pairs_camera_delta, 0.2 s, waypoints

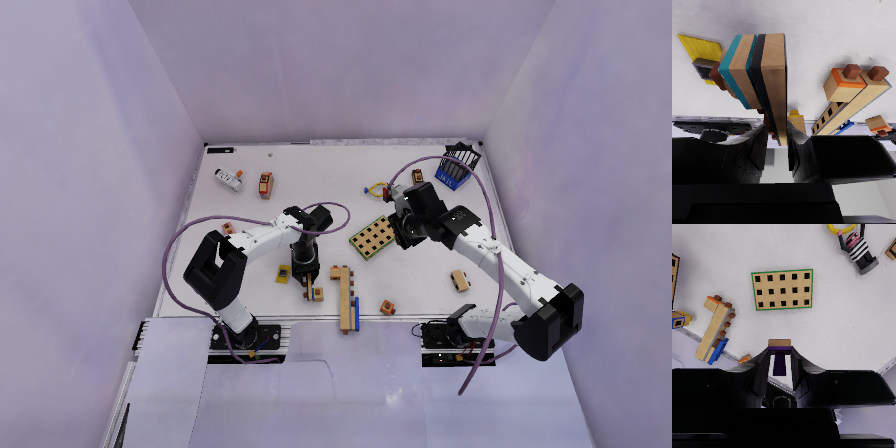R 188 38 884, -30 3 95, 83 -48 28, 31. L -88 170 939, 1 61 79, 100 -7 5, 27. Camera 953, -2 -51 -86

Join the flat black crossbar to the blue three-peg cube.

R: position x=-1 y=+1 z=+2 rotation rx=-0.3 ry=+0.2 rz=-0.2 grip=-31 | L: position x=+3 y=+8 z=+7 rotation rx=-1.5 ry=+0.8 rz=-1.6 grip=-27
